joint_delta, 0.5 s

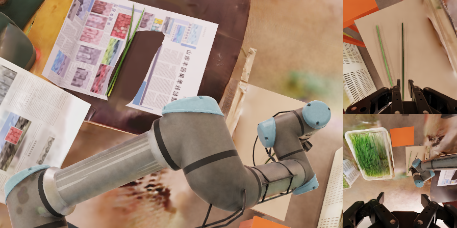R joints 46 -126 111 -95 -69 -42, 380 -329 598, 47 4 -88, -2 100 3, 88. L joints 46 -22 71 -139 -91 -27, 634 -147 -49, 0 0 -100, 29 96 0, 22. Camera 163 53 1363, 25 13 -96, 46 -89 0

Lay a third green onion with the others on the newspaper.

R500500500500500500501 L499552481467500500501
